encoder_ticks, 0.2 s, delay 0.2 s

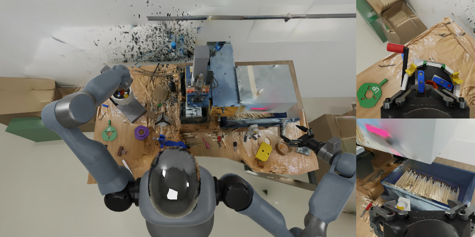R joints -120 39 108 93 37 -24 -76, 294 -572 282, 70 40 -60, 49 -87 -2, 103. L joints 98 72 -40 -93 147 1 -47, 550 342 247, 22 30 -93, 81 -58 1, 13. Camera -16 -15 1283, 36 1 -93, -1 -100 -1
685,2492,3275,3107,2468,1773,1178,103,3160,2862,1591,985,3721,2059,1517,13

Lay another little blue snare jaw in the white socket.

685,2492,3275,3107,2468,1773,1178,103,3165,2858,1596,985,3726,2059,1524,0
